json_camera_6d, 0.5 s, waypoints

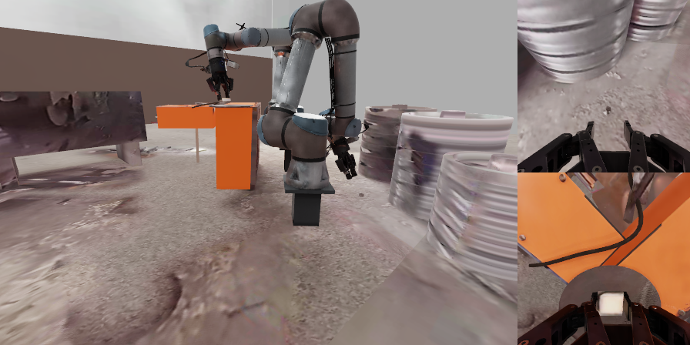R -166 -354 1205, 17 98 11, 74 -20 64, 41. L 424 15 1163, 35 93 -5, -68 22 -70, 50. Camera 453, 0 -95 -30
{"right": {"position": [-0.166, -0.354, 1.205], "rotation": [-0.648, 0.031, 0.761, 0.741, -0.203, 0.640], "gripper": 0.041}, "left": {"position": [0.424, 0.015, 1.163], "rotation": [0.641, -0.282, -0.714, -0.681, 0.220, -0.699], "gripper": 0.050}}

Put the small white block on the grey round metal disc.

{"right": {"position": [-0.166, -0.348, 1.207], "rotation": [-0.649, 0.031, 0.761, 0.741, -0.204, 0.640], "gripper": 0.001}, "left": {"position": [0.424, 0.016, 1.162], "rotation": [0.641, -0.282, -0.713, -0.681, 0.220, -0.699], "gripper": 0.050}}
